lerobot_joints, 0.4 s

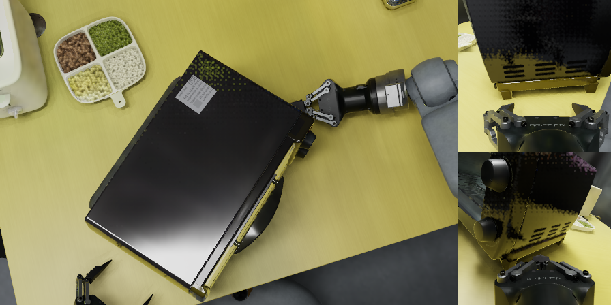R joints -26 62 -25 47 25 39 -73, 482 -48 30, -11 94 -34, 93 22 31, 0. L joints 145 -71 -46 -118 -7 -16 27, 145 217 19, 70 -48 -53, -57 -82 -1, 100. Camera 148 35 1146, 21 1 -98, 6 -100 0
{"right_j1.pos": -26.2, "right_j2.pos": 61.8, "right_j3.pos": -24.8, "right_j4.pos": 47.5, "right_j5.pos": 25.5, "right_j6.pos": 38.9, "right_j7.pos": -73.5, "right_grip.pos": 0, "left_j1.pos": 144.6, "left_j2.pos": -70.9, "left_j3.pos": -45.9, "left_j4.pos": -118.4, "left_j5.pos": -7.5, "left_j6.pos": -16.2, "left_j7.pos": 27.0, "left_grip.pos": 98}

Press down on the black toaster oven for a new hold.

{"right_j1.pos": -26.1, "right_j2.pos": 62.7, "right_j3.pos": -25.2, "right_j4.pos": 46.6, "right_j5.pos": 24.9, "right_j6.pos": 38.7, "right_j7.pos": -73.1, "right_grip.pos": 0, "left_j1.pos": 145.0, "left_j2.pos": -70.2, "left_j3.pos": -44.3, "left_j4.pos": -118.9, "left_j5.pos": -7.1, "left_j6.pos": -16.3, "left_j7.pos": 25.0, "left_grip.pos": 99}
